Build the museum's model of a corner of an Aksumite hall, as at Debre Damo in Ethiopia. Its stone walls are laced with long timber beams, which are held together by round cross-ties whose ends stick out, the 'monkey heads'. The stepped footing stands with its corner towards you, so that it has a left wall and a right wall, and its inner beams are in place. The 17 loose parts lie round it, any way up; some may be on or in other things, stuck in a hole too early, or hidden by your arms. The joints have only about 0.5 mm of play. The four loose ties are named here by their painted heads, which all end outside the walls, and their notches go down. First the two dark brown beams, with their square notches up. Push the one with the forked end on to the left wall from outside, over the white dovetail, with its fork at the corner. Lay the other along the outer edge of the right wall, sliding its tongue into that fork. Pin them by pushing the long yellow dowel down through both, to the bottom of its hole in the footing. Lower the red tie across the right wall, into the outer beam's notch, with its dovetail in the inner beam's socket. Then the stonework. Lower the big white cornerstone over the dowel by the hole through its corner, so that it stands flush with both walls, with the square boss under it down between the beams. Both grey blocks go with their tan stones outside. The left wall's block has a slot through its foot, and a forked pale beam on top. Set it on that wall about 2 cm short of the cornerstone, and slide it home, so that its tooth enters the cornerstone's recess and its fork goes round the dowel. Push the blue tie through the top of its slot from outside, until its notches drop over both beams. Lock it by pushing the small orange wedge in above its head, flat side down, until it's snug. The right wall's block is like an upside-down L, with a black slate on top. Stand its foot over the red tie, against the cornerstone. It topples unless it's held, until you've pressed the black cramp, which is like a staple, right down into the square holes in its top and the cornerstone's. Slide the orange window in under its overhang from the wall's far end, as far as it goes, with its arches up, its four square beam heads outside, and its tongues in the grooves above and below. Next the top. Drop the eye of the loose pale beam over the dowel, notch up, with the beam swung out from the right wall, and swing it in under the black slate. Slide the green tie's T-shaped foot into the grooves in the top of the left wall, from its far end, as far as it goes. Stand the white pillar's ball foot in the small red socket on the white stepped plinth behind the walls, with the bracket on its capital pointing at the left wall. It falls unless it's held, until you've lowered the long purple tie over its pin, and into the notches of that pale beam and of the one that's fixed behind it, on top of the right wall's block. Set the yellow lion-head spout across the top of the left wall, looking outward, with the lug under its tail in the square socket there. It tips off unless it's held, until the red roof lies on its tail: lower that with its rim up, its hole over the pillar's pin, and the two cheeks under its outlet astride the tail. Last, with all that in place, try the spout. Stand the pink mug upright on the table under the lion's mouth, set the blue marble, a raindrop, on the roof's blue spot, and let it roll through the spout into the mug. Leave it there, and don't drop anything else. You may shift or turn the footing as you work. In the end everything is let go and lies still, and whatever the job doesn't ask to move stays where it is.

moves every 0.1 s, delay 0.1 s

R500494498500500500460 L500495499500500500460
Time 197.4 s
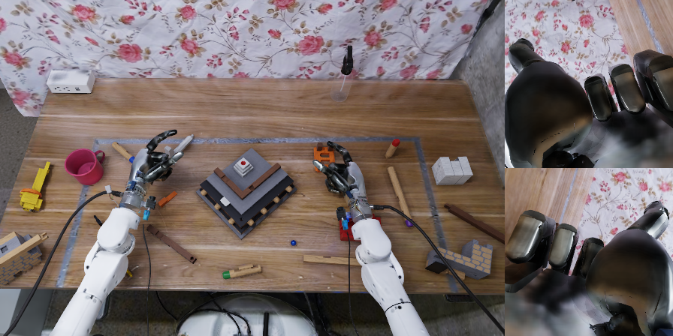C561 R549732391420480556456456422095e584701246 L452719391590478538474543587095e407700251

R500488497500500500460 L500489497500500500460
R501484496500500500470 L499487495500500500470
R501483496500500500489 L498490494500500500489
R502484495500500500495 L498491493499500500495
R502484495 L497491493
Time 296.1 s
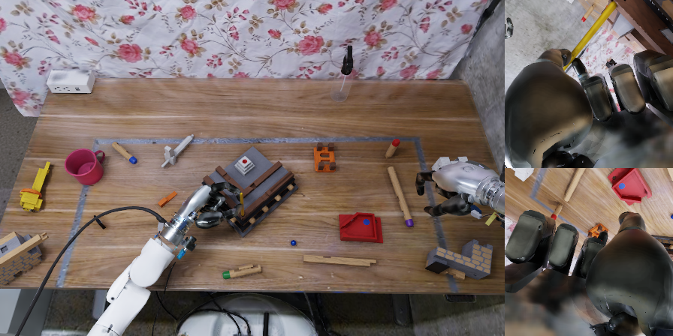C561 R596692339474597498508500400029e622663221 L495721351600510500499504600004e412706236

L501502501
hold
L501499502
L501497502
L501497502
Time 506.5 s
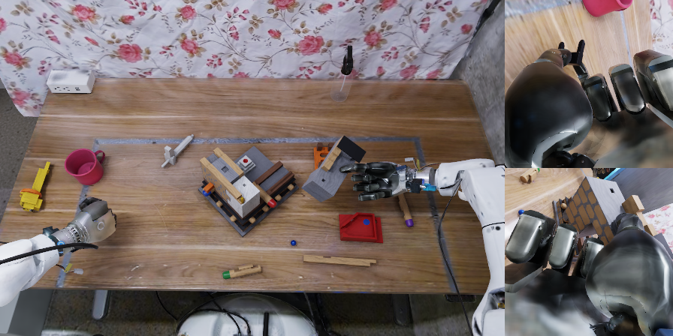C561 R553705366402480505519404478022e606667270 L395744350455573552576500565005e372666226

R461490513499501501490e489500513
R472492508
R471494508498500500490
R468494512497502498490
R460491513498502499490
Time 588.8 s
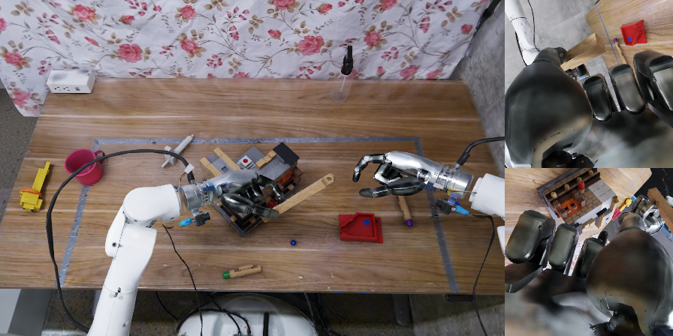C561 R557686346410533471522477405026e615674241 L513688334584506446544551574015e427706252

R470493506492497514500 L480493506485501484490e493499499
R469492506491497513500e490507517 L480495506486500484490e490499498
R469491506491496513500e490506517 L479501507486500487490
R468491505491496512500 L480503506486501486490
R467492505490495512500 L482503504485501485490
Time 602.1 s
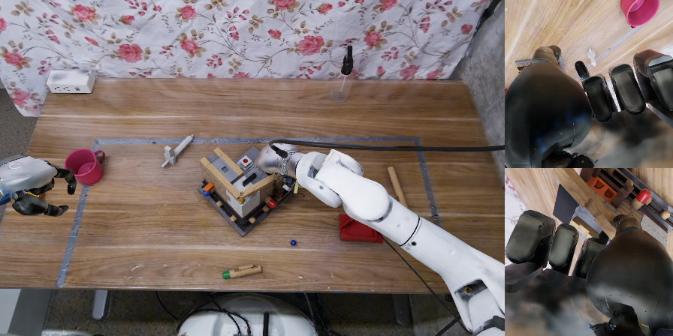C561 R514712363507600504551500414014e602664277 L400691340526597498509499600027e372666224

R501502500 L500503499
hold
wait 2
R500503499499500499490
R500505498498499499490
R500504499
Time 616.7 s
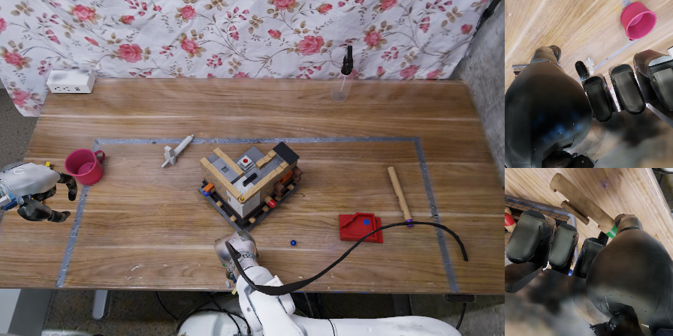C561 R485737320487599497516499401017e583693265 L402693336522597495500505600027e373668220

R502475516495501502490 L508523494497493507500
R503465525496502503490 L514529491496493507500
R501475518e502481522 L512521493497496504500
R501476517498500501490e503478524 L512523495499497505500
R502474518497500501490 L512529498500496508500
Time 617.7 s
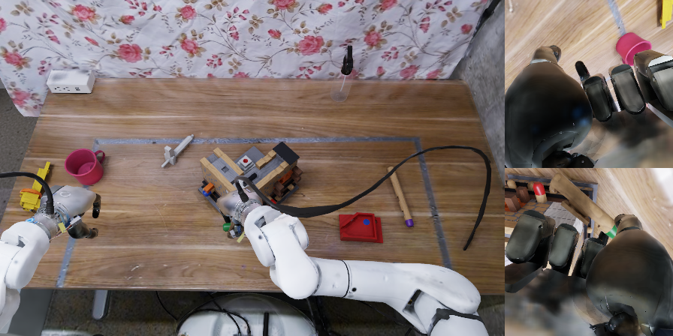C561 R487714335481597482515485402017e585674283 L410715336497600499480500598027e375671217

R503477519e503475515 L521520499502501506500
R502478518498501501490e504471516 L523511503503501505500
R504475520496501501490 L524503512508501508500
R504468526496502502490 L533502514509503509500
R503476519498502502490 L524499510506502505500
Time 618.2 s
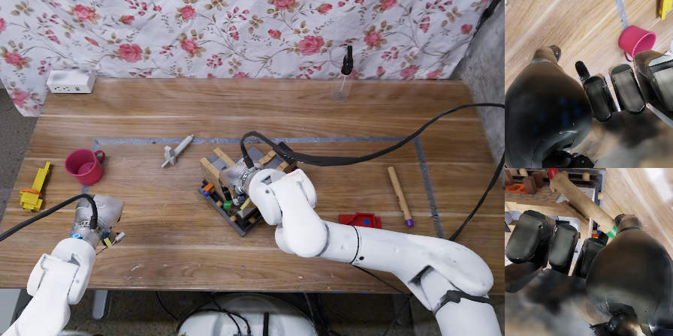C561 R488702344478595476513479403017e585663290 L421724337483598508481489598027e376673222

R502477518497501501490e503472511 L525492512507502504500
R502475518495501501490e502465513 L528487516510502506500
R506466528497502502490 L538488516511503506500
R504477519 L527488514508502502500
R503479517497502501490e499475507 L527486513507502501500
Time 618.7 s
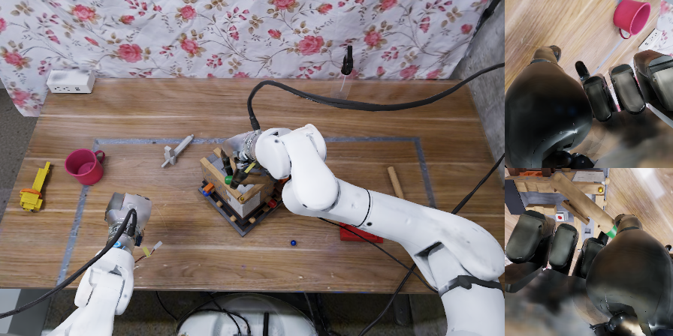C561 R490689353474592472512474404017e585651295 L434722341475595520486476596028e381681230

R502475518494501502490e498467509 L528481514510502504500
R504467527495502502490 L537482513510503504500
R504477519497502501490 L526488510506502501500
R503472520494502503490 L532481511509503502500
R503463526489502504490e487462509 L541471514514503505500
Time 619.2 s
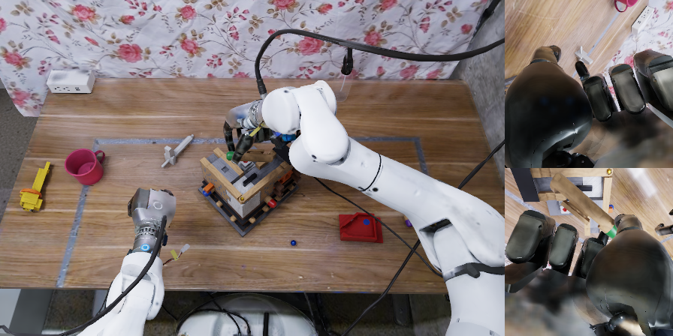C561 R490678360471588462512464407017e583640298 L446715345468588535492460591028e390691235

R503469524494503503490e493463506 L547473511512504503500
R504485514 L541475509510503501500
R502501501 L534474509511503501500
R502503500 L523484506507502500500
Re505489498 L522484505506502501500
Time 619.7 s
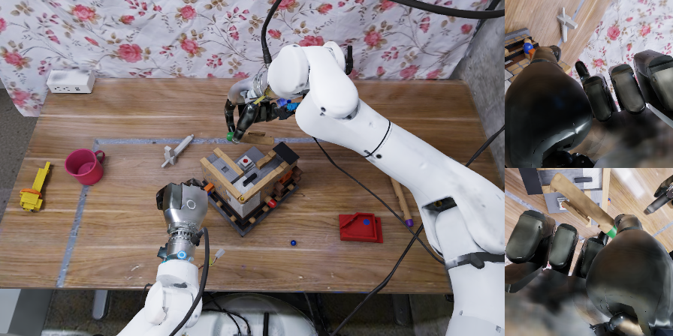C561 R491670366468585459511460409017e580631300 L463705347467579552498445583028e403701238

Re505486498 L526477505508502502500
R502501501 L532474505510503502500e526513504
L522482505507502501500e519509501
L521484503506502500500
L525480502509503501500
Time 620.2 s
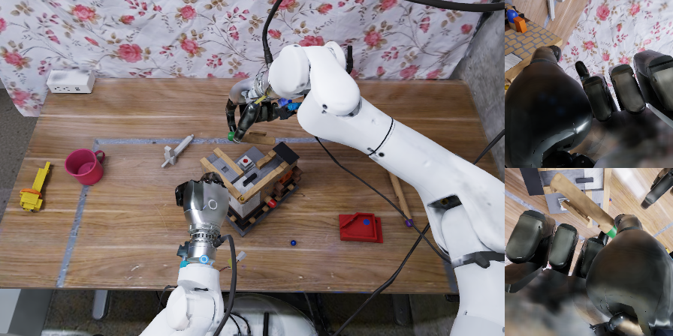C561 R492671366468585459511460409017e581628300 L474696348466571562503435576028e411705239

Re504488498 L532474502511504501500
Re504487498 L521482502507502501500
R503499501 L520481502507502501500
L524476502510503501500
L531473501512504501500
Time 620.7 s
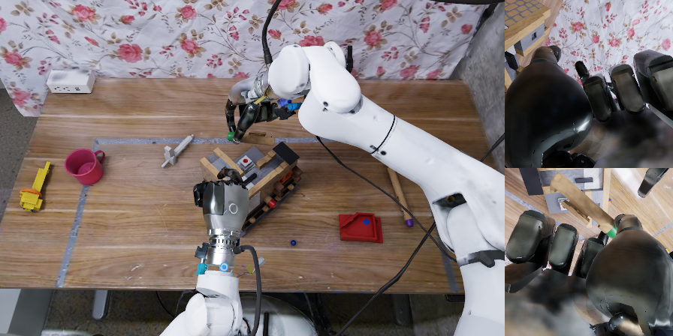C561 R492670366468585459511460409017e582625300 L486687348468559574508424565028e418707240

L520482501507502500500
L520482501508502500500
L524475501512503501500
Re502491499 L530474500513504501500
Re502491499 L530474500514504501500
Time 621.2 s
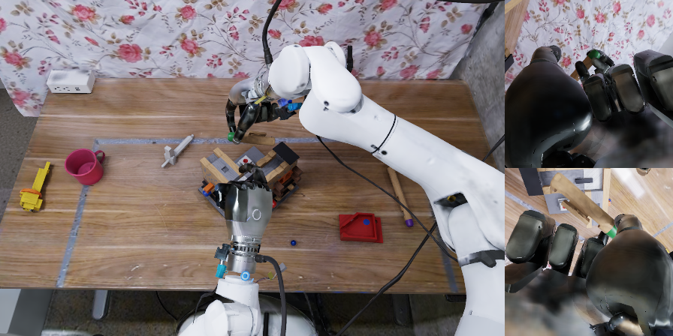C561 R491670366467585459511460409017e582625299 L498678346471545584512414550028e424708242

L530474500516505501500
L522481501512504501500
L518485506512504501500
L519484510515504501500
L509492517510502502500
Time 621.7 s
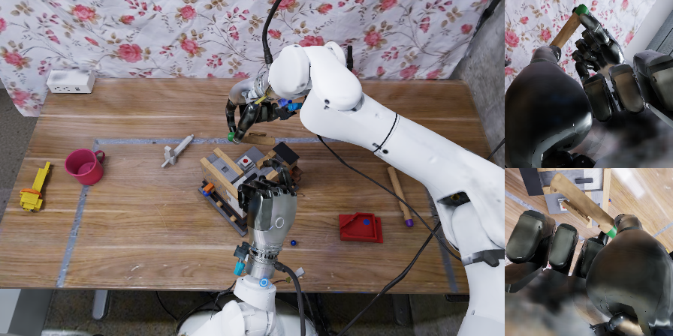C561 R492670366468585459511460409017e582623299 L509670347478524595516405528028e429708246

L499498520504500502500
L494498519e501498508
L494498516501499501500e501498506
L494499512
Re501494499 L497499510
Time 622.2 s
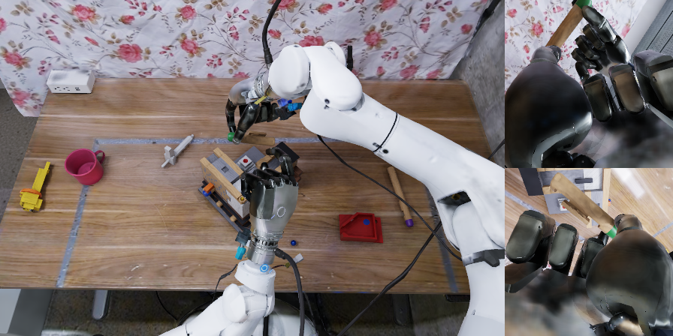C561 R492670366467585459511460409017e583622299 L508671354478522595517405526028e430707250

Re501494499 L497497510
L496497509501499501500
L496496509
L496497509
L497496507
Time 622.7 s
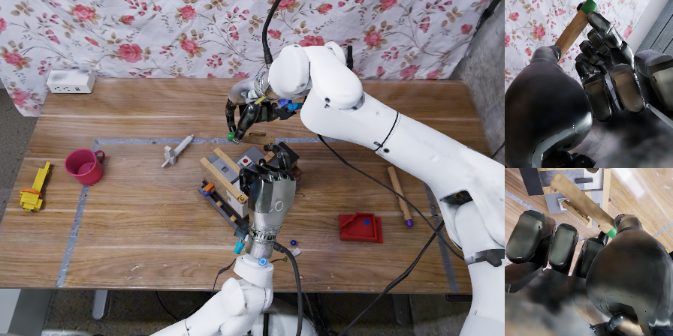C561 R491670366468585459511460409017e583621299 L507673357477522595518405526028e430707252

L498495504
L499495503
L499495502
L499496502
L499498501
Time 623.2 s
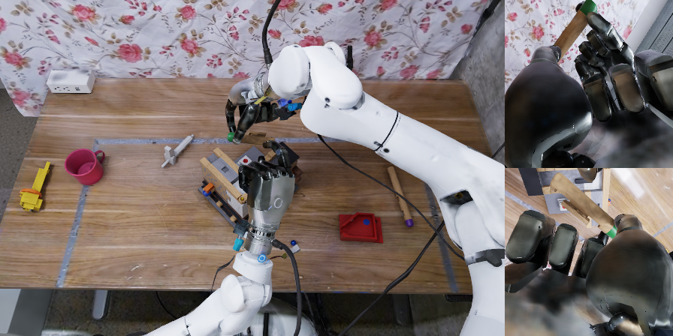C561 R491670366468585459511460409017e583621299 L507672358477521595518405526028e430706253

hold
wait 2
L499501507498498503500
L498503513496498505500
L497503514497498504500
L498500508
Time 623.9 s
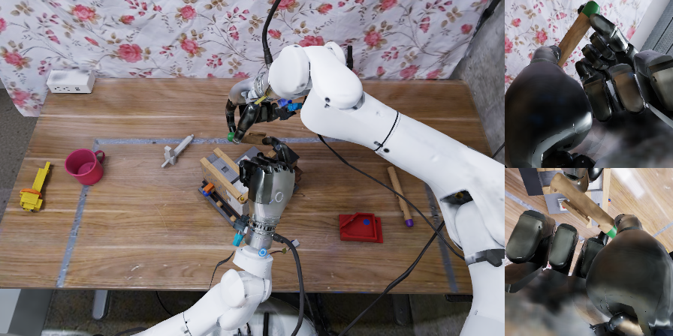C561 R491670366467585459511460409017e583621299 L506672362474523594522407529028e430706254

L498502506499499502500
L499502507
L498502508
L498502508
L498502507
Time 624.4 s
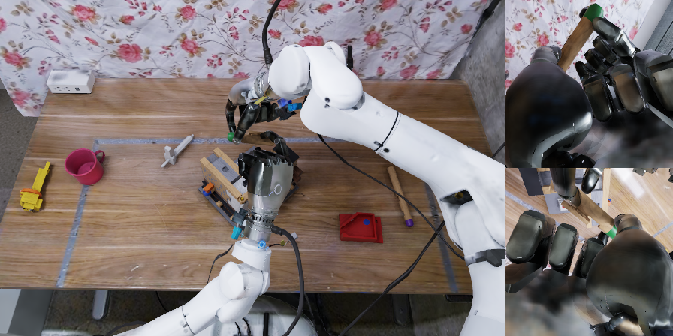C561 R491670366467585459511460409017e583621299 L506674365473524593523407530028e430705256

L498502507499500501500
L499501504
L499500502
hold
hold
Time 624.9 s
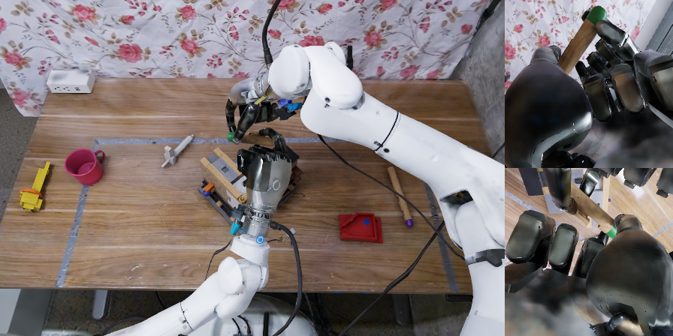C561 R491670366467585459511460409017e583621299 L505674367472524593524408531028e429705257

hold
L500500500500500500471
L500500500500500500471
L500500500500500500485
L500500500500500500485
L500500500500500500485
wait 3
R499500500500500500519
R499500500500500500519
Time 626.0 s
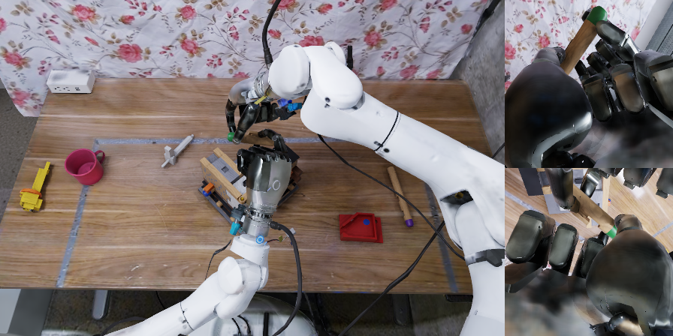C561 R491670366467585459511460409017e583621299 L505674367472524593524408531018e429705257

R500500500500500500513
hold
hold
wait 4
R501496502
R503492504
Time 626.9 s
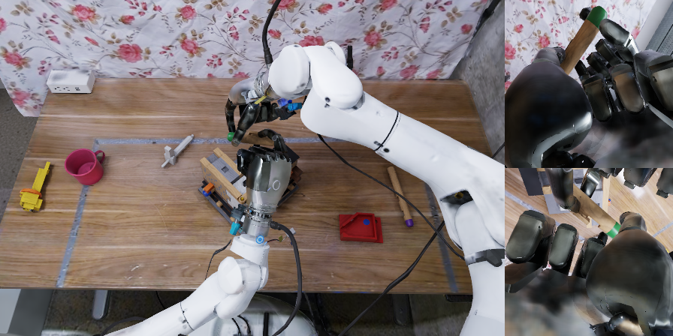C561 R492670367467585459511460409030e583621299 L505674367472524593524408531018e429705257

R506483509
R509477512
R506483509
R502492504
hold
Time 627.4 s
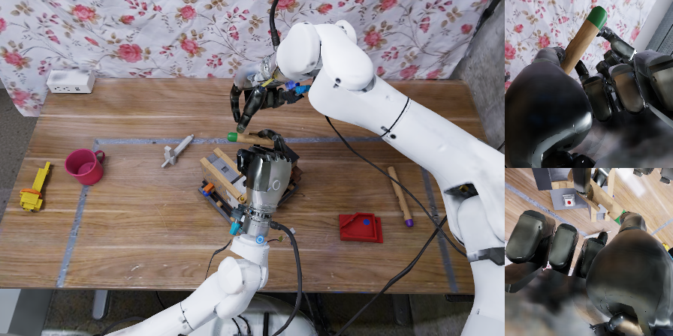C561 R494663370467585459511460409030e582617299 L505674367472524593524408531018e428704257

hold
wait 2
R501485501501498501500 L487497498502503497490
R502470503503496501500 L473493496503506494490
R502460505504496501500 L463492494504507494490
R501474504503498501500 L476499494503504497490
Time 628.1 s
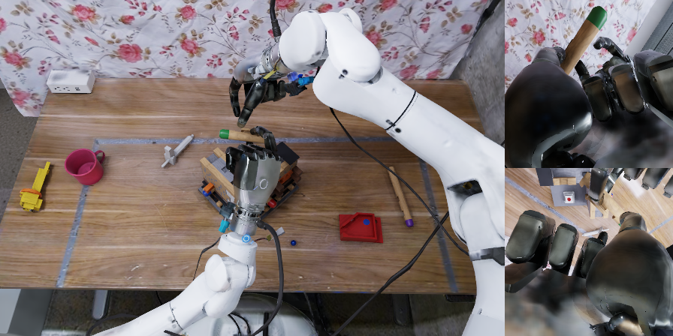C561 R495655370469586460515462409030e582614298 L497670367481522596519405525018e421703257

R506477499503497501500 L479502496503504497490
R513474494504494501500e515482490 L479500498503507494490
R517465493506493501500e519478486 L472498498504508493490
R512477496505496500500 L481499498503505496490
R510482492502493505500 L478499500501507495490
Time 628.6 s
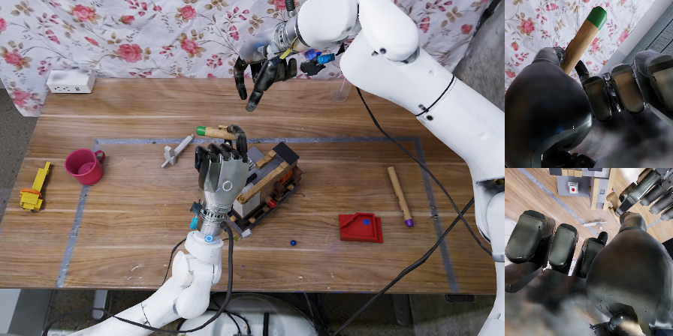C561 R500642369470588464522470407030e587609294 L487668366493517598512402518018e408698255

R510480487501488510500 L473497502500512490490
R514478489502488514500 L467494505498513489490
R514482491502489516500 L469494507496513491490
R521490494502491517500e529519485 L473497508493514493490
R528495497502493518500e531522482 L474501508491514493490
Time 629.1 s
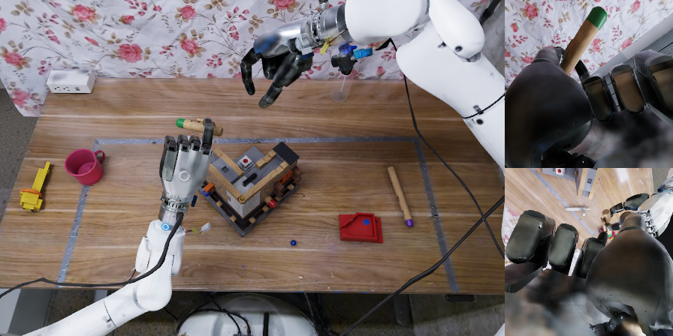C561 R505633362459582460548482414030e598614288 L475666371520524595497403525018e393689254

R536504500502498515500 L479505507490511496490
R538512501502501511500 L482508507490508499490
R537513499502501509500 L485509506490508499490
R522508499501501506500 L490507503494505499490
R521510499501502504500 L491508504494504501490
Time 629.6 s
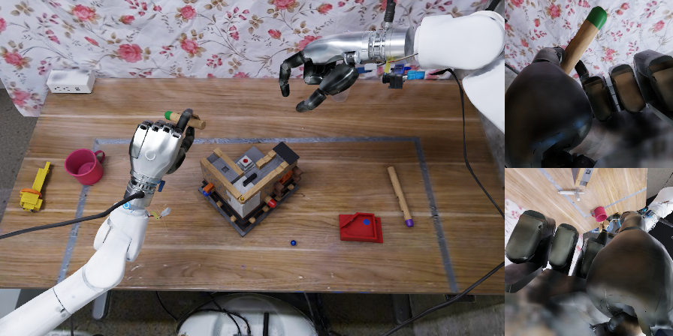C561 R522636363444574463550494414030e610623279 L467667375536536586497408540018e382676252

R526512496502502504500 L491513506490505500490
R535517497502504504500 L486512509488505501490
R522512498501503503500 L490505506493503501490
R520512496501502502500 L490503507494502502490
R525513494502503502500 L491507508490503502490
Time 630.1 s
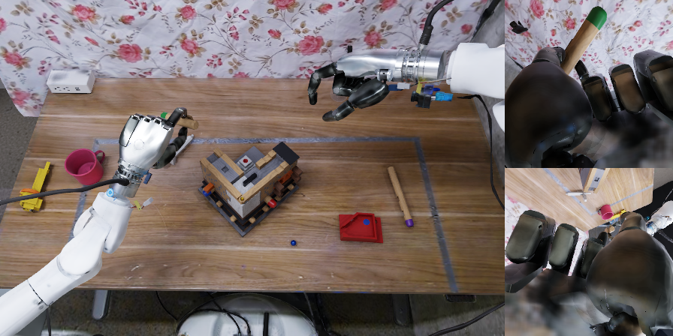C561 R533641361439573468547500412030e617628270 L464673378543550575501416555018e378670251

R534518495502505502500 L488507510488503502490
R522513496501503501500 L492501507494501502490e498495500
R520513494501503500500 L493501507494500502490e499499500
R525515493502504500500 L494508505489500502490
R533520492501506500500 L492515506486500503490
